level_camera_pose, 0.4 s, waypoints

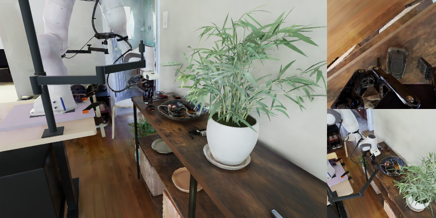R -90 389 1093, -1 100 1, 23 -1 97, 67. Camera 423, 0 36 93, 100 0 0
R478597523499600501523499597067

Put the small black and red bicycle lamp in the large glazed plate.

R478600522500600500522500598067
